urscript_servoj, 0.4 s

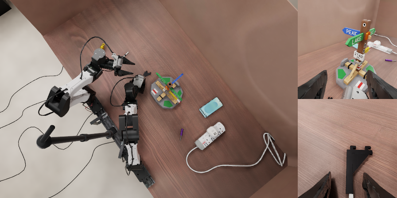R joints 59 129 63 33 24 13, 339 173 14, 75 44 -50, 51 -86 1, 38. L joints 19 60 25 22 64 10, 305 198 238, 71 -70 -10, -70 -71 5, 51. Camera 181 -132 1406, 8 12 -99, 81 -58 0
servoj([1.0292, 2.2536, 1.1060, 0.5806, 0.4152, 0.2248]) # right
rq_move(155) # right
servoj([0.3284, 1.0479, 0.4336, 0.3860, 1.1234, 0.1660]) # left
rq_move(119) # left

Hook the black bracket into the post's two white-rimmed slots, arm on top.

servoj([1.0133, 2.2538, 1.1045, 0.5810, 0.3964, 0.2248]) # right
rq_move(157) # right
rq_move(117) # left
